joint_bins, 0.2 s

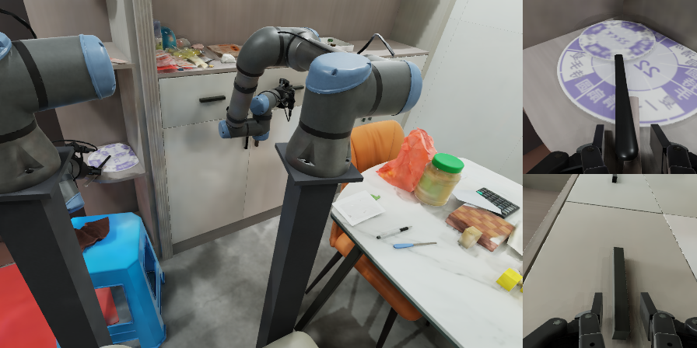R joints -79 -183 -64 61 37 86, 802 -505 -119, 74 -67 -6, -13 -5 -99, 35. L joints -56 -196 -87 55 51 34, 609 355 -408, 78 -23 -58, -28 -96 0, 42. Camera -565 -3 394, 78 -24 -57, -22 -97 11

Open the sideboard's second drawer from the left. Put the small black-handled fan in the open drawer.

127 127 131 126 129 128 99 127 127 132 126 129 127 122
